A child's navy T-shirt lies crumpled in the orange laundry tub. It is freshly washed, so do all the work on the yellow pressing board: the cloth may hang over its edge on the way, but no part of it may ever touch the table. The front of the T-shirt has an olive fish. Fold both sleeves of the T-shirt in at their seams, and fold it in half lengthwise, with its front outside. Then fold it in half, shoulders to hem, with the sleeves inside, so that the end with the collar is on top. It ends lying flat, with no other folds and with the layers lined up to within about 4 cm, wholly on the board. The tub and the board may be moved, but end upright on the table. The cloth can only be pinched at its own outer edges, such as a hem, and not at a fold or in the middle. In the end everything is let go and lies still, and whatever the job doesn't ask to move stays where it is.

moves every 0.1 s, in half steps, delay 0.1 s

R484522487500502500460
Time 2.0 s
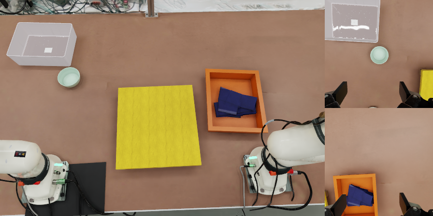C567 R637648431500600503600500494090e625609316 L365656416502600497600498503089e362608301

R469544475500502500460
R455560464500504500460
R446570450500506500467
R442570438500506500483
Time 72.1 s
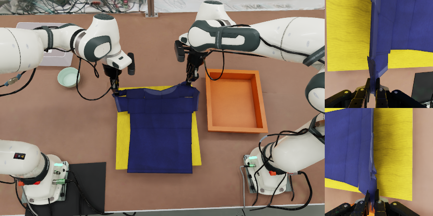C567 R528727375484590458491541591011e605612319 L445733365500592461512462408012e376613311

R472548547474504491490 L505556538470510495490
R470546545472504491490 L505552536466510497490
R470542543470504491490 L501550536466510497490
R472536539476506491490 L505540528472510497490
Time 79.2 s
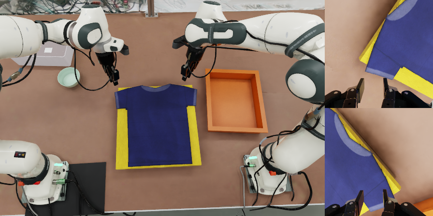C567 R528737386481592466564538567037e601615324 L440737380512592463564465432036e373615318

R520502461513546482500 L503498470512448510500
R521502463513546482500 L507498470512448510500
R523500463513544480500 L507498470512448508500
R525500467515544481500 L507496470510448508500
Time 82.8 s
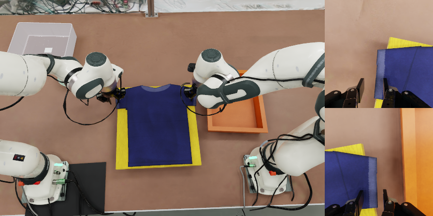C567 R541754366499600499600501490037e607609308 L440753364500600500597500524036e376609300

R504494500
R502496498 L496496498
R502496498 L494496498
L494496498
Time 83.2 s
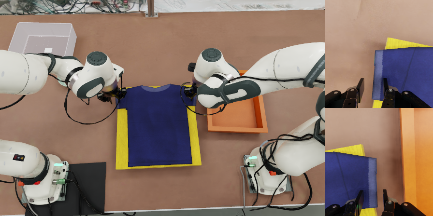C567 R541753366499600500600501490037e607608308 L440753364500600499597500524036e376610301

L494496498
R502502496 L494496498
R502502496 L494496498
R502502498 L496496498
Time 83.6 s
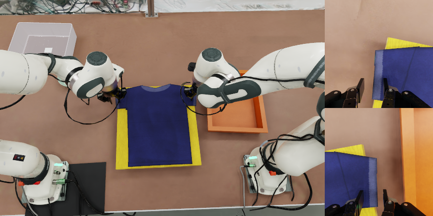C567 R541753366499600500600501490037e607608307 L440753364500600499597500524036e376610301

R504502498 L496496498
R504502498 L496496500
L496496500
L498496500
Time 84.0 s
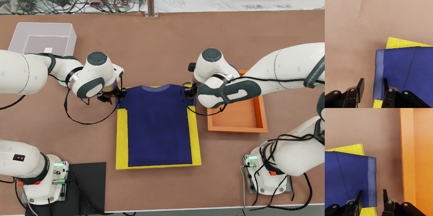C567 R541753366500600499600500490037e607608307 L440753363500600499597500524036e376610301

L498496500
hold
hold
hold
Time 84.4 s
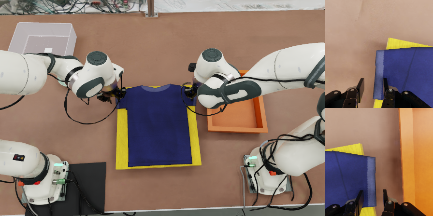C567 R541753366500600499600500490037e608608307 L440753364500600500597500524036e376610300

hold
L498502496
R498502502500500500463 L498502496500498500463
R498502502500500500463 L500502496500498500463
R498502502500500500465 L500502496500498500465
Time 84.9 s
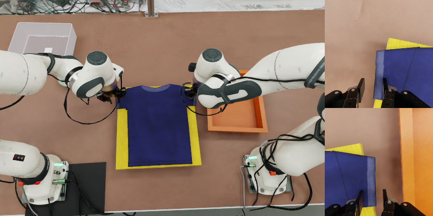C567 R541753366500600499600500490027e608608307 L439753364500600500597501524026e376609300

R498502502500500500482 L500502498500500500482
R498502502500500500489 L500500498500500500488
R498502502500500500489 L500500500500500500488
R498502502500500500489 L500500500500500500488
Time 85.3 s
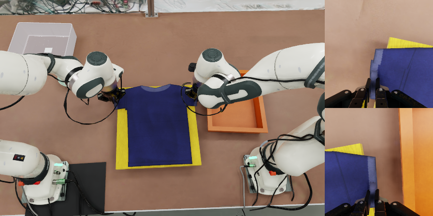C567 R541753366499600500600501490011e608608307 L439753363499600499597501525011e376609299

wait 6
R492478502508498498490 L506476502508502500490
R486454501516496499490 L512452502516504503490
R474432499522492499490 L524432503522508505490
R464416493524488501490 L532420503526512505490
R452416490520484501490 L542424502524518505490
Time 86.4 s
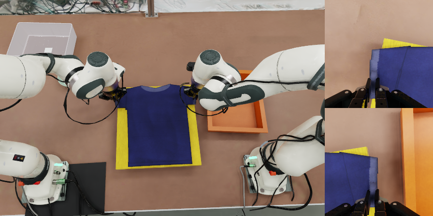C567 R539749367500600507600500494011e609608305 L442748364499600506597500522011e376609295

R448426488516480499490 L550432504520520505490
R444446488510476498490 L560454506512524502490
R438462492506476496490 L570470511504526502490
R454478494502482496490 L558486512500518500490
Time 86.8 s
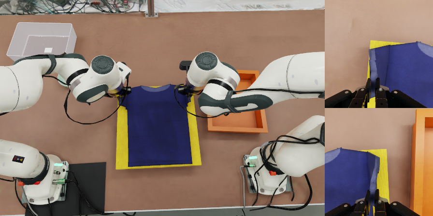C567 R529738366497598517600502505011e612607299 L449737364498598518599500510011e376608287

R456496496496482496490 L560502512494516500490
R458510500494484496490 L560516512490516500490
R456518500492484494490 L562526510488516498490
R460518500492486496490 L558528508486512497490
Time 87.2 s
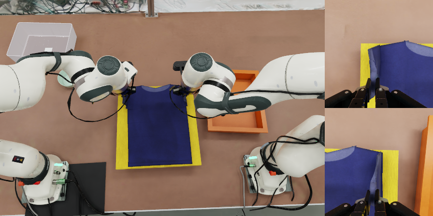C567 R524737365496598517599502512011e610607300 L454736365498598520600501503011e377608289

R464518499490488496490 L554528508486510497490
R468516499490490496490 L548526508486510497490
R472514497490490496490 L546524508488510498490
R472514495490492496490 L542522508488510498490
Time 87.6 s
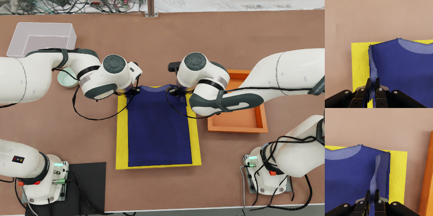C567 R520739365496599516599501516011e607608303 L458738365499599517600501500011e378609295

R472514493490492496490 L540522508488510500490
R472514493488492496490 L540522508488510500490
R476510493490494498490 L536520507488508500490
R480508493490494498490 L532518507490506498490
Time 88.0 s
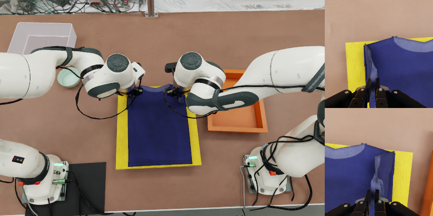C567 R518741365497599514598500519011e605609306 L461740365499599515600501498011e379610298

R484504491492496498490 L526516509490506498490
R488502492492498498490 L522512509492506498490
R490500492492498498490 L522510509492506498490
R490500492492498500490 L520510509494504498490
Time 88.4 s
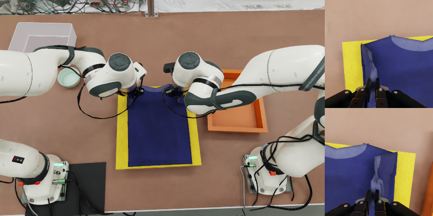C567 R517742365497599513598500520011e603609307 L462740365499599514600501497011e379610301

R490500494494498500490 L518512507494504498490
R492502498 L512512504494502500490
R498504500 L506510504
L502504504
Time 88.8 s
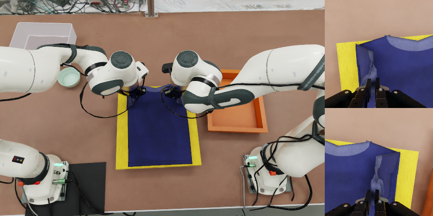C567 R516742364497599511598500521011e603609307 L464741365500599511600500495011e380611304

hold
R504500504 L496498498
R504498502 L496496496
L496496496
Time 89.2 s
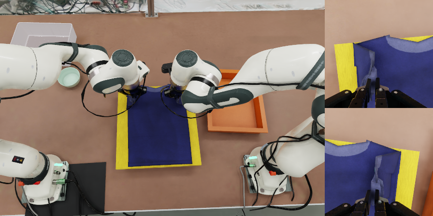C567 R516742365497599510598500521011e602610308 L465742366500600510600500495011e380612306

L496496498
L494496498
L494496500
L494496500
L494496500
L494496500
L494498500
L494498498
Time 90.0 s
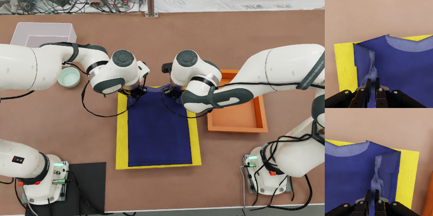C567 R516742365497599510598500521011e602610308 L465742366500600510600500495011e380612306

L494498498
hold
hold
hold
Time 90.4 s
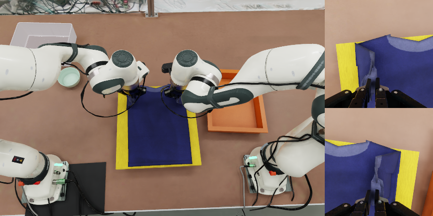C567 R516742365497599510598500521011e602610308 L464742366500599511600501495011e380611305

hold
L504502500
L504502500
L504502500
L504502500
L504502500
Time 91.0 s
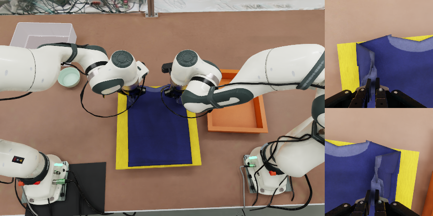C567 R516742365497599510598500521011e602610308 L464741366499599511600501495011e380611304

L504502500
L504502500
L504502500
L504502500
L504502500
L504502500
L504502500
L504502500
L504502500
R498500500500500500526 L502502500500500498525
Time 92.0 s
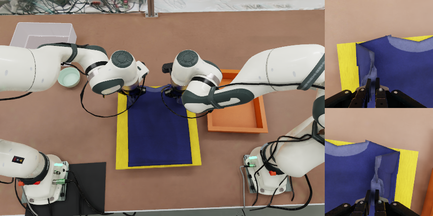C567 R516742364497599510598500521011e603609307 L464741366500599511600501495011e380611304

R498500500500500500526 L502502500498500498525
R498500500500500500526 L502504498498500500525
R498500500500500500514 L500504498498500500514
L500504496
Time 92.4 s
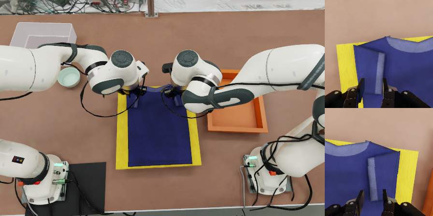C567 R516742364497599510598500521037e603609307 L464741366500599511600500495036e380611304

hold
hold
hold
hold
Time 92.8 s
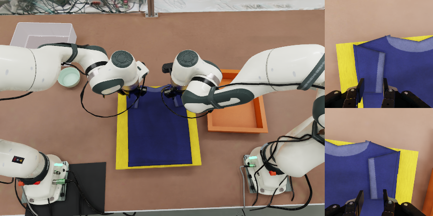C567 R516742364497599510598500521037e603609307 L464742366500599511600500495036e380611305

hold
hold
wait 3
R476492493494502500500 L488472502
R455482484490504498500 L474446505
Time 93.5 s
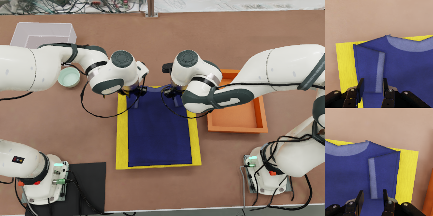C567 R516742364497599510598501521037e603609307 L464742365501600510600500496036e380611304

R449478482488504498500 L466434509
R429486477490504496500 L437426518
R413500475490506496500 L415428519504502506500
R407514472490508496500 L403436518504502508500
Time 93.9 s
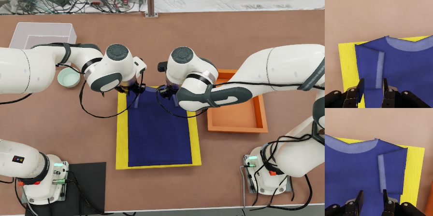C567 R510737361497600507598502520037e601610307 L463736366503600507600497496036e378610299

R399522472492508496500 L391444518502500508500
R397526474492510496500 L387448518502500508500
R399526478494510496500 L387452516502500506500
R399524480496508494500 L387452516
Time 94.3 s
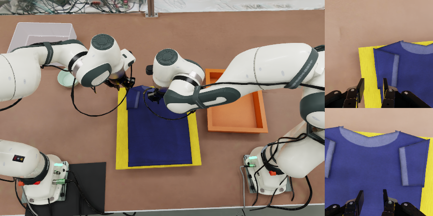C567 R495737355497600503599503515037e594613312 L449728370503600507600498495036e375608288

R399522482498508494500 L387450514500500506500
R401522484498508494500 L389450512
R399522484498508494500 L389450512
R399524484498510494500 L392450510500500504500
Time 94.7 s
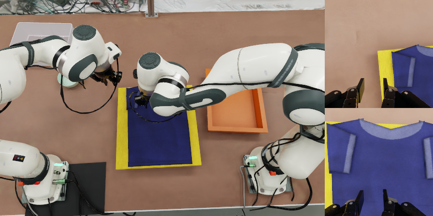C567 R483738350497600501599503512037e587617315 L438723373502600506600498495036e373607281

R400526486500510494500 L394454508498500504500
R404530488500508494500 L394452508
R406532490500508492500 L394452508
R412534493500508492500 L396454506498500504500
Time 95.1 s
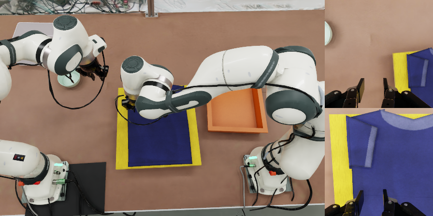C567 R468739344497600498600503509037e577624318 L422717377502600505600499495036e370607275

R428544499502508494500 L396454506
R442552506504506494500 L396454504496500504500
R458558510504506494500 L400454504
R471566515504504494500 L398452506
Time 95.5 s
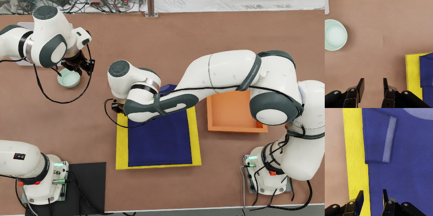C567 R459743341497600497600503506037e570630319 L409712380502600503600498496036e368607271

R481568519506504494500 L400452508496502504500
R487568522506502494500 L404452508496502506500
R489556522508502496500 L424458505498502506500
R489542520508502496500 L432462505498502508500
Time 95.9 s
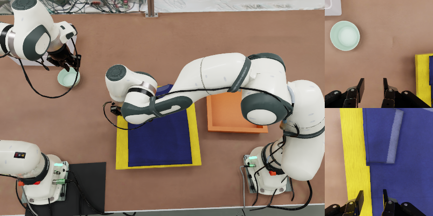C567 R458750341499600496600501506037e567634320 L398707382503600502600497496036e367608269

R489530520508502498500 L438464504498502508500
R489522518508502498500 L438466502498502510500
R489520518508502498500 L440468502498502510500
R491520518508502498500 L444470502498502510500
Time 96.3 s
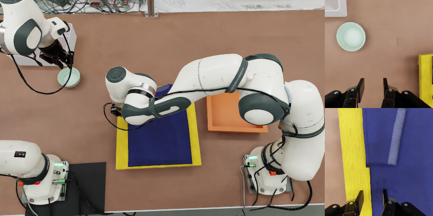C567 R458751341499600496600502506037e566635321 L393705383504600501600496496036e367608268

R491520518506502498500 L448472500498502510500
R491520516506502498500 L452472500500502510500
R494516510 L452474498500502510500
R494510506 L452474498498502510500
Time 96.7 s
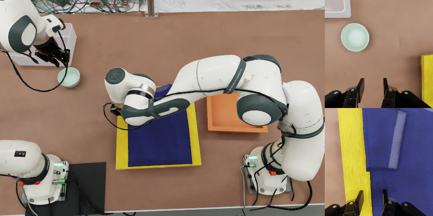C567 R457753343499600499600501505037e565636321 L390704384504600501600496496036e366608269

R498502502 L454474496498502510500
L458476496498502510500
R502494500 L464478497500502510500
R504496500 L468482495500502510500
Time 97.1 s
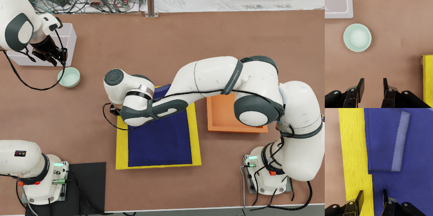C567 R456754343499600500600501505037e564638321 L388703384504600500600496496036e366608269

R506496498 L470482493500502510500
R506498498 L470482493500502510500
R506498498 L470482493500502510500
R506498498 L474484495500500508500
R506498498 L482488497
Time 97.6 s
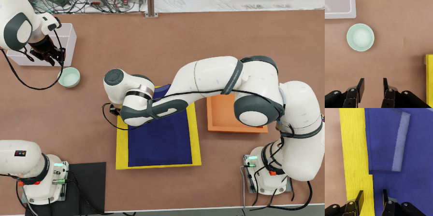C567 R456754343499600500600501505037e564638321 L385701384501600500600499495036e366608268

R506498498 L492494498
R506498498
R506498498
R506498498 L502504500
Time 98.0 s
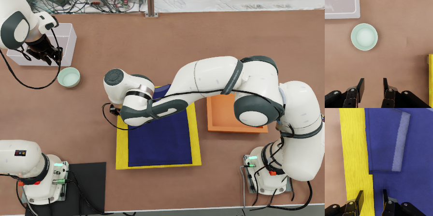C567 R456754343499600500600501505037e564638321 L383700384500600500600500495036e367608267

R506498498 L502504500
R506498498 L502504500
R506498498 L502504500
R506498498 L502504502
R504498500 L502504502
L500504502
L500504502
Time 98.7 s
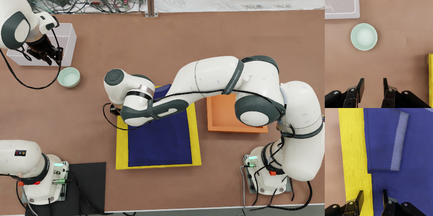C567 R457753343500600500600500505037e565637321 L384700384500600500600500495036e367608267

L500504502
L500504502
L500504502
L502504502
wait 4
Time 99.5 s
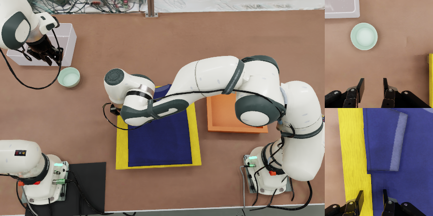C567 R457753343500600500600500505037e565637321 L384700384500600500600500495036e367608267

hold
hold
R498502498498500500464
R498502498498500500464
R498502498498500500465
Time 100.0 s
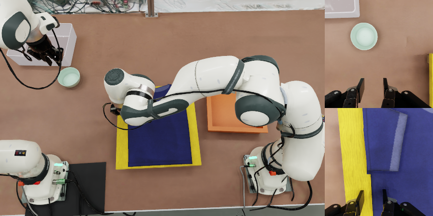C567 R457753344500600500600500505018e565637321 L384701383500600499600500495036e367608267

R498502498498500500482
R498502498498500500489
R498502498498500500489
R496500498498500500489
R496500498
R496500498
R496500498
R496500498
R496500498
R496500500
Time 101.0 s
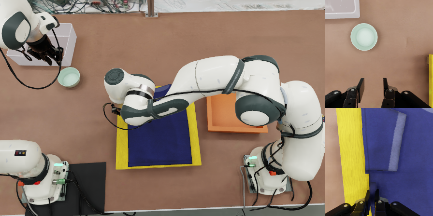C567 R457753343500600499600500505011e565637321 L384700384500600500600500495036e367608267

R506460500
R518418501
R532380503
R544354504
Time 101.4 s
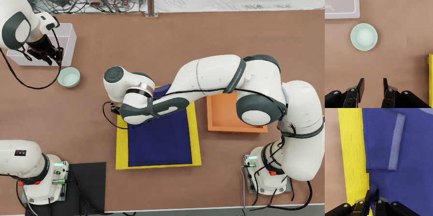C567 R457749343500600498600500504011e566635320 L384700384500600500600500495036e367608267

R560350502500498500490
R574360501
R594378502
R608392502502498500490
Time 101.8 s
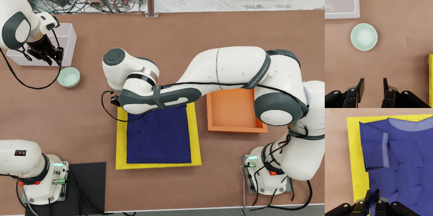C567 R462727344500600497600500505011e575626317 L384700384500600500600500495036e367608267

R624408503502498502490
R634420501502498504490
R638444501502498506490
R638464501504498508490
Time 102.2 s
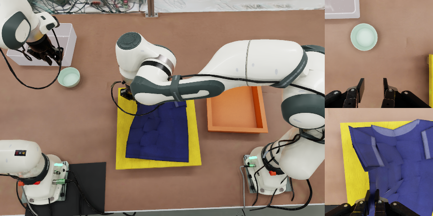C567 R478711345498600495600502506011e589615311 L384700384500600500600500495036e367608267

R622480503506500510490
R614504504505500516490
R612520504505502518490
R606528508505502518490
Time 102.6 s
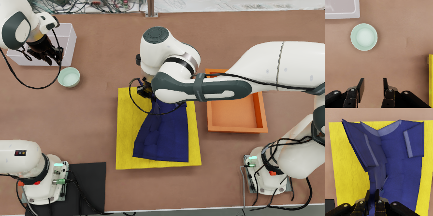C567 R490709344494600494600506508011e601609304 L384700384500600500600500495036e367608267

R606540510505502520490
R602548510505502522490
R596550508505502522490
R592558508507502524490
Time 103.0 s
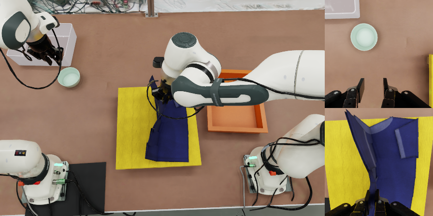C567 R502715345486599493599515508011e611607297 L384700384500600500600500495036e367608267

R588562507507502524490
R582562507507502524490
R580566505505504526490
R576566503505502528490
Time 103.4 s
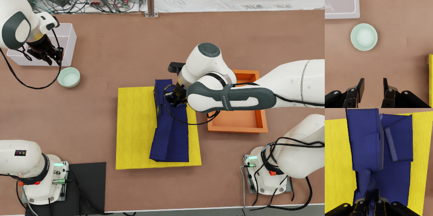C567 R513727346473596492596528507011e617606293 L384700384500600500600500495036e367608267

R570560501505502528490
R568558501505502530490
R564552499505502532490
R556542500505502528490
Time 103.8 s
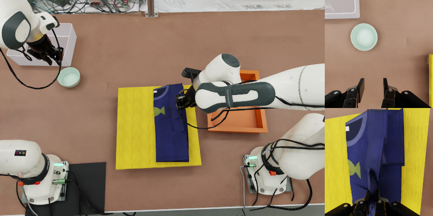C567 R520737346460591492591541506011e619606294 L384700384500600500600500495036e367608267

R550536500505502528490
R542530502505502526490
R536530503505502522490
R534528503503502516490
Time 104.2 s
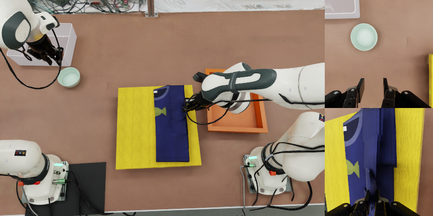C567 R525742346444583492583556506011e620606297 L384700384500600500600500495036e367608267

R528528499501500514490
R524526497499500514490
R524528497499500514490
R526528497499500514490
